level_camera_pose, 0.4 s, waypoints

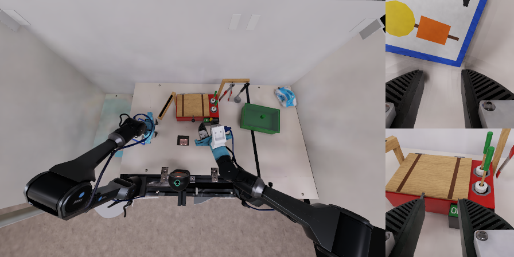R 80 533 176, -21 46 86, 97 3 22, 36. L -217 672 197, 2 96 27, 7 -27 96, 40. Camera 691, 1 96 28, 100 -1 0
R520633294479546586597503522036 L446668299502596527507473596040

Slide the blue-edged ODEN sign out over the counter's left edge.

R518620287466533588593500536035 L439668302501596528509472596040
